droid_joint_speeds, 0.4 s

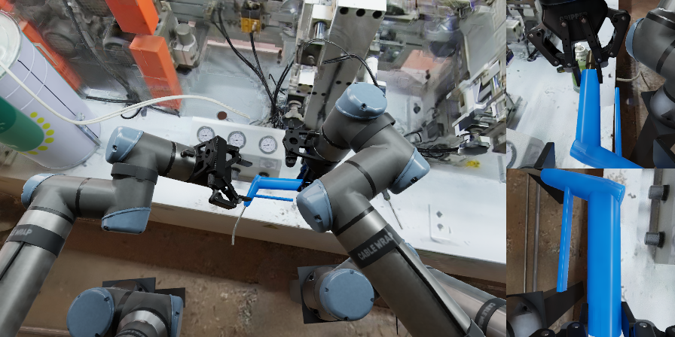R joints -60 -61 -122 -89 105 -53, 273 -223 270, -15 22 -97, 98 -12 -17, 31. L joints -100 -69 -127 -69 39 83, 273 -90 308, -8 -77 -63, -99 10 0, 88. Camera 39 -81 994, 37 -2 -93, -7 -100 0

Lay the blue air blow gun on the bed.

[0.00, 0.00, 0.00, 0.00, -0.01, 0.00, 1.00, 0.00, 0.00, 0.00, 0.00, 0.00, 0.00, 0.00]
